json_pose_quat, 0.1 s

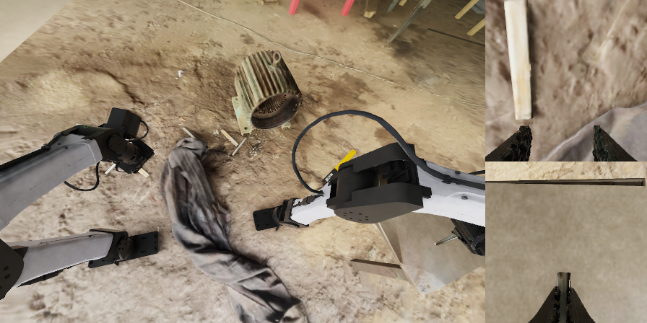R -138 -585 287, 5 -49 -87, -100 -6 -3, 6. L 278 197 78, 28 5 -96, 66 -73 15, 43. Camera -43 -46 651, 41 -18 -90, -20 -97 10
{"right": {"position": [-0.138, -0.585, 0.287], "rotation": [0.164, 0.702, -0.667, 0.192], "gripper": 0.006}, "left": {"position": [0.278, 0.197, 0.078], "rotation": [0.029, 0.920, 0.364, 0.140], "gripper": 0.043}}

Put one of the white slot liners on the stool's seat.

{"right": {"position": [-0.163, -0.592, 0.266], "rotation": [0.184, 0.699, -0.665, 0.187], "gripper": 0.000}, "left": {"position": [0.264, 0.222, 0.056], "rotation": [-0.043, 0.921, 0.368, 0.123]}}
